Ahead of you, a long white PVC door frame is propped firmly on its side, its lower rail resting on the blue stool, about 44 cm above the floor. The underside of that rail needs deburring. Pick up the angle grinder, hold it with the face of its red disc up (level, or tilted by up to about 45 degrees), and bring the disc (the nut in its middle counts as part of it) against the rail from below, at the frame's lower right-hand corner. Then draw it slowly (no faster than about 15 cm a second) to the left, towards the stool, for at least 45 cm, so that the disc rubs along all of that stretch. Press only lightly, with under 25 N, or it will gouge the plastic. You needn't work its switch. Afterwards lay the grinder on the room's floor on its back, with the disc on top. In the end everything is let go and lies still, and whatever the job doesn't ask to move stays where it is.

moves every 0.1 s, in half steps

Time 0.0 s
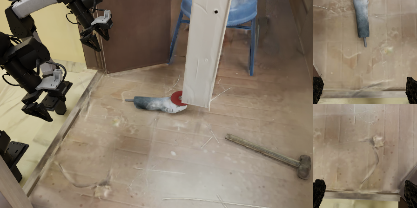C543 R428660411549587492481501402094 L449658509547587486474498403094

R511480503504496484500 L521518501504498501488
R522458507507490469500 L542536502511496501488
R528430505508488450500 L569558495519496501493
R529406501507488438500 L586570490524494498500
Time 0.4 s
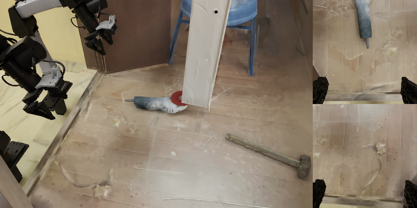C543 R431656412558581496484506401094 L454664508544589490473503404083

R522384498505486431500 L603582482531492490500
R520370497502486425500 L612586480535490483500
R512366497498484426500 L616592471537488476500
R506362499495484425500 L617592466540488471500
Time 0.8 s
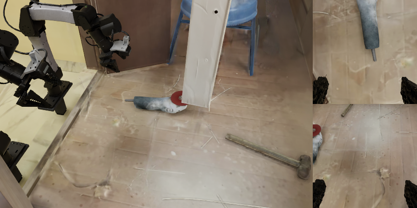C543 R432639411581559500492512401094 L468681502545589505472520406083

R494358501492486426500 L609594456541486465500
R484356502487486425500 L599592452539486459500
R472358503484488428500 L586594449538484453500
R464360503482490430500 L575596448537484449500
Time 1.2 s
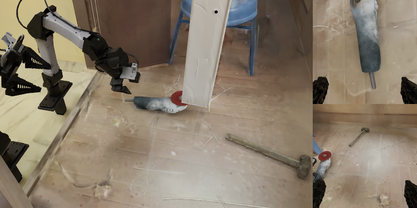C543 R429621410595531503500509400094 L479701492555580522475542413083

R464382505483492442500 L564582461531486451500
R468404504486494452500 L555566474527486454500
R478436502490496468500 L551532497517488461500
R485456500492498477500 L546510511511490468500
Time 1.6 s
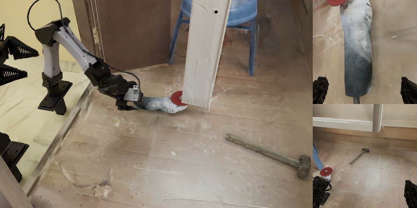C543 R424609411599513503503503400094 L484715486566568533483556419083

R495474497497500488500 L536484512504492476500
R505486495501502496500 L523472502500494484500
R505490495 L514480505502496491500
R505488495 L510484508502496493500
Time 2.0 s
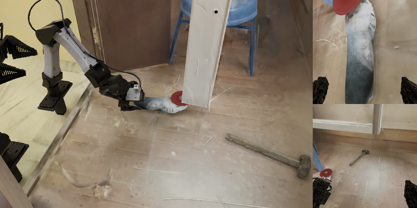C543 R424609411599512503503503400094 L487714486569564533487556418083

R503486495 L510484508502496493500
R499486496500502494500 L510484508502496493500
R499484496500502494500 L508484508503496495500
R499484496500502494500 L508484508503496495500
R499484496500502494500 L508486508503496495500
R499484496500502494500 L508486508503496495500
R499484496500502494500 L508486508503496495500
R499484496500502494500 L508484508503496495500
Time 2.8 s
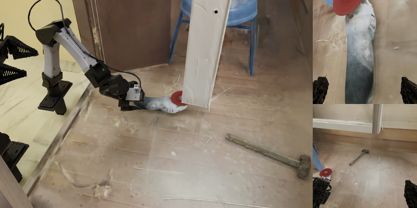C543 R424609410599512503503503400094 L487714486570564533487556418083

R499484496500502494500 L508486508503496495500
R498486499500500494500 L508486506503496495500
R498486500 L508486506503496495500
R498488500 L508486506503496495500
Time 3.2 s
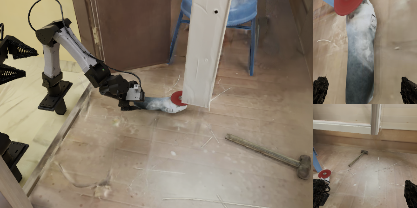C543 R424608410599511502502503400094 L487714486570564533488556418083

R499490502 L508486506503496495500
R499490504 L508486506503496495500
R497490505 L507488504
R497490505 L507488502
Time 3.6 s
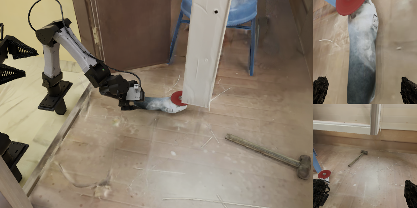C543 R424608409599511502501503400094 L487713487570563534489557419083

R498490507 L507488502
R497490505 L507490502
R497490505 L507490502
R497490505 L509490502
R497490505 L509490502
R499490504 L507490502
R497490505 L507490502
R497490505 L507490502
R497490505 L519506512
R497490505 L532522519
R499490504 L557540531
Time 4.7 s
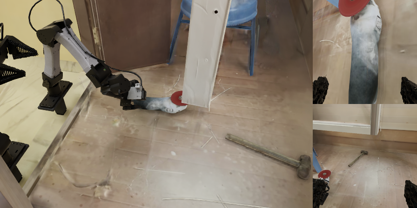C543 R424608409599511502502503400094 L490714489570562536491557418083

R499490504 L573558537
R497490505 L585564536
R497490505 L590562531498506499500
R497490505 L583552518495508497500
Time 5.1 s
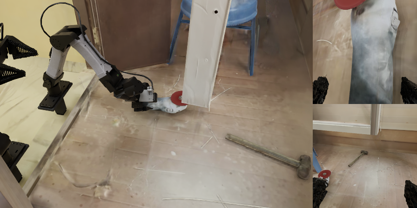C543 R424608409599511502502503400094 L501725498567562541494559420083

R499490504 L573546512495510495500
R499492504 L554536503495512497500
R499492504 L543530499495512497500
R499492504 L530518497495508497500
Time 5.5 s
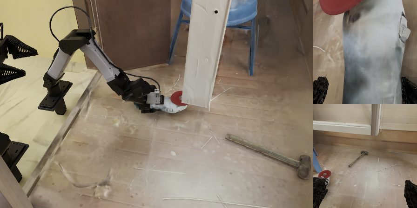C543 R424608410599511502502503400094 L507731501569561539493559419083

R499492504 L521510493496508499500
R497494505 L516506492496506499500
R499494504 L515504492496506499500
R499494504 L513506493496506499500
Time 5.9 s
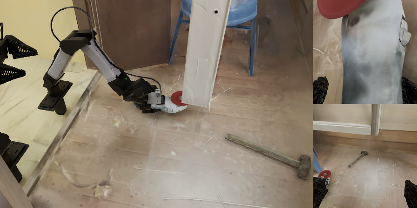C543 R424608410599510502502503400094 L508731501569561538493559419083

R499494504 L511508493496504499500
R497494505 L511508493496504499500
R499494504 L511508493496504499500
R499494502 L511508493496504499500
R497494503 L511508493496504499500
R497494505 L509508494496504499500
R497494505 L505506495
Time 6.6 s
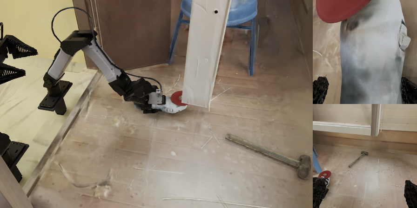C543 R424608410599510502502503400094 L510731501570561537493558419083

R499494502 L503504495
R499494502 L501504496
R497494503 L499504496
R499496504 L499504496
R499494504 L500504498
R499494502 L500504498
R499494502 L499504496
R497496503 L500504498
R499496502 L500504498
R497496505 L500504498
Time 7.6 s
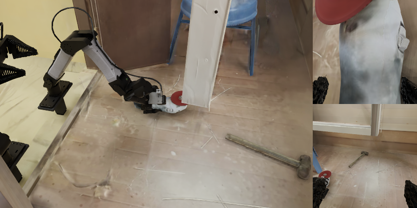C543 R424608410599510502502503400094 L510731500570561536493557418083

R497496503 L499506494500502502460
R499496502 L500506492500500500460
R499496502 L500500498503496497460
R499496502 L499498502503496497460
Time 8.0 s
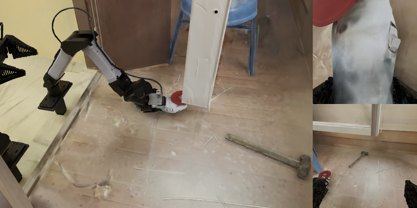C543 R424608410599510502502503400094 L510732499571562534490556418064

R497496503 L499498502503496497460
R499496502 L499498502503496497460
R497496503
R499496502
R499496502
R497496503
R497496503 L499498504
R499496502 L500498506
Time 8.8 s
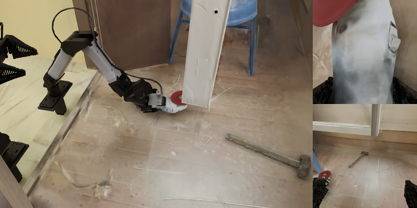C543 R424608410599510502502503400094 L510732499571562535490557418064

R497496503 L500498506
R499496502 L500498506
R499496502 L499498504
R497496503 L537378499494490460490
R499496502 L575256493489484422490
R499496502 L578188474484486413490
R497496503 L583122454481490402490
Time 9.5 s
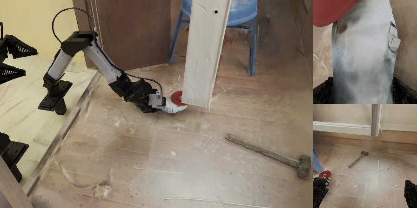C543 R424608410599510502502503400094 L510732498570562535490558419064

R499496502 L582080409486500404490
R499496502 L578088418484500403490
R497496503 L568064394487506406490
R499496502 L553100433483498409490
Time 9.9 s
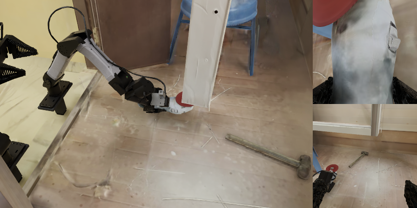C543 R424608410599510502502503400094 L516716482577558528484560421064

R499496502 L547122393490504420490
R499496502 L541140351495510425490
R499496502 L518102312492516420490
R497496503 L501072275481524408490
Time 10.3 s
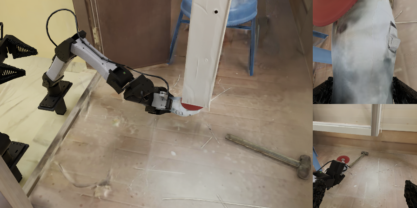C543 R424607410599510502502503400094 L520695458583551521477567429064

R499496502 L486122339474516416490
R499496502 L460124374464510414490
R499496502 L444124409456504416490
R499496502 L451126446446498417490
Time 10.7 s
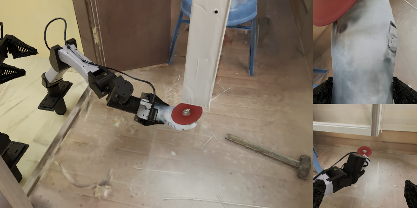C543 R424607410599510503502503400094 L513674423592540500470570435064

R497496503 L447114464433496414490
R499496502 L440114490423496414490
R499496502 L437112512416496414490
R499496502 L442128533415494418490
